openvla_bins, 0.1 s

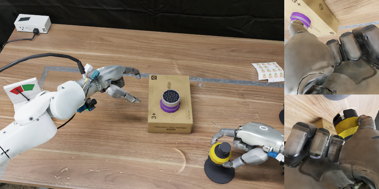R 226 169 813, -58 55 60, 38 83 -41, 54, tips -47 -135 234, -45 -201 235, -13 -144 130, 6 -146 130, 25 -150 123. L -21 -11 899, 57 47 67, -1 -81 58, 80, tips -46 120 237, -47 212 236, -12 143 138, 9 144 134, 28 149 125. Camera 849, 0 -60 -80

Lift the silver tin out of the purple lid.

132 134 134 118 131 132 31 128 128 128 128 128 128 128 128 128 128 128 128 128 128 128 142 128 128 127 133 139 221 128 128 128 128 128 128 128 128 128 128 128 128 128 128 128
